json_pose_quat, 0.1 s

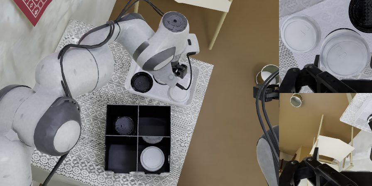R 351 -356 392, 48 0 -88, -3 100 -2, 88. L 547 -115 52, 0 0 -100, 64 77 0, 87. Camera 76 5 1221, 31 -2 -95, -5 -100 0
{"right": {"position": [0.351, -0.356, 0.392], "rotation": [0.247, -0.017, 0.969, -0.007], "gripper": 0.088}, "left": {"position": [0.547, -0.115, 0.052], "rotation": [0.000, -0.338, -0.941, -0.001], "gripper": 0.087}}

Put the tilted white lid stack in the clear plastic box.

{"left": {"position": [0.551, -0.105, 0.094], "gripper": 0.088}}
